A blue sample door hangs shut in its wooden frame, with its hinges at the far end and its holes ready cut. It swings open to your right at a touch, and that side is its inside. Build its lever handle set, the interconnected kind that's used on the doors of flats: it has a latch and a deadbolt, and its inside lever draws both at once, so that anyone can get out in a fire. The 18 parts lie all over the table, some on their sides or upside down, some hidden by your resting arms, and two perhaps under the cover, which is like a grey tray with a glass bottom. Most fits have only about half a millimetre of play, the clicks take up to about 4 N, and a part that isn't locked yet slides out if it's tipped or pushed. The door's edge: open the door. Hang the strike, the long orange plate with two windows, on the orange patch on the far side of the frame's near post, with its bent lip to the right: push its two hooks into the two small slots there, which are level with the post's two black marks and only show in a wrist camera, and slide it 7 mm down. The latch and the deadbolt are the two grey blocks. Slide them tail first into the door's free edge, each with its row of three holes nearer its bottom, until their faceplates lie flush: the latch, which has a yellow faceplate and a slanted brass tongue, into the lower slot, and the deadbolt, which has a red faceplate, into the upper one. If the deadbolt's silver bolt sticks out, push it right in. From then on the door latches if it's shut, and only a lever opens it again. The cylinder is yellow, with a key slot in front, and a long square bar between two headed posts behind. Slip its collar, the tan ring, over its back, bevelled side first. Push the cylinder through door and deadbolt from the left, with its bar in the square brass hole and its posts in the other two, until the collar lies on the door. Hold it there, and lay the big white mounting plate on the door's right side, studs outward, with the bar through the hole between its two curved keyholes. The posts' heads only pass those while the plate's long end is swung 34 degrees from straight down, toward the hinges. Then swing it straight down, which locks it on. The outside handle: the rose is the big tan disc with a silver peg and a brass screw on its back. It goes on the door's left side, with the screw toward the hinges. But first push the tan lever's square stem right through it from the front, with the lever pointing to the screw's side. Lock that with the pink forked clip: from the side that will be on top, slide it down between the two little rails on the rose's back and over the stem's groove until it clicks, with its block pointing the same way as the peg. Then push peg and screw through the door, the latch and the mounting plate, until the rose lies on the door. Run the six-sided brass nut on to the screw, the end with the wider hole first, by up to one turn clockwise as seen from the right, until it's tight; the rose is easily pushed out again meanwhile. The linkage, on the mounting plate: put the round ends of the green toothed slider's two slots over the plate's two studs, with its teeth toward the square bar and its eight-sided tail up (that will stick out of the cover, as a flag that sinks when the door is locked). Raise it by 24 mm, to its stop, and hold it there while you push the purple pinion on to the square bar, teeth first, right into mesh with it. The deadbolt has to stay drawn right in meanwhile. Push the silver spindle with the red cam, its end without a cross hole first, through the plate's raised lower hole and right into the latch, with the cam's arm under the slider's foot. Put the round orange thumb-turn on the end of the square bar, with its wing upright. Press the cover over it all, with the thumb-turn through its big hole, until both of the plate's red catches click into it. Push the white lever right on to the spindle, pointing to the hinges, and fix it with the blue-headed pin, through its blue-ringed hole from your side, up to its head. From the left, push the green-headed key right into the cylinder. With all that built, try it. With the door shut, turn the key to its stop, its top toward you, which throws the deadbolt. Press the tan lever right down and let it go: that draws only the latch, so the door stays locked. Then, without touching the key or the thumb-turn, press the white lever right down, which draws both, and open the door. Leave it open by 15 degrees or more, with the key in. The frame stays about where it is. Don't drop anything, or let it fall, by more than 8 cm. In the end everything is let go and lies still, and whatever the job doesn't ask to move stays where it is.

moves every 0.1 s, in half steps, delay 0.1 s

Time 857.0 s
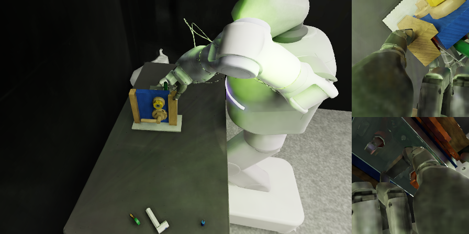C546 R480679457484537408598497482039e577638531 L496656437449585491498509600041e538558360

R500500494
R500500492
R502500492
R502500494
